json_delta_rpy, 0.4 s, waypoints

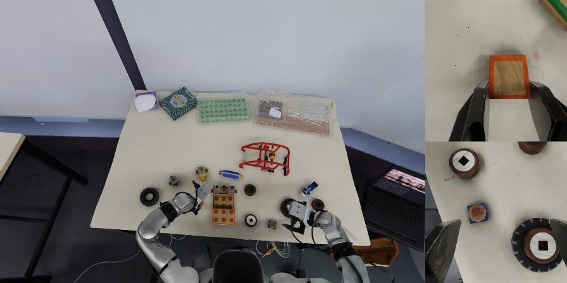R 246 -225 111, 26 55 -79, 92 -39 3, 80. L 291 144 23, 19 -18 -96, -71 -70 0, 31. Camera 71 60 1021, 48 2 -88, 4 -100 0

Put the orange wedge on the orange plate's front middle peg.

{"right": {"grip": 1.00}, "left": {"position": {"x": 0.6, "y": 0.3, "z": 29.5}, "rotation": {"roll": 0.4, "pitch": -0.1, "yaw": -3.6}, "grip": 0.22}}
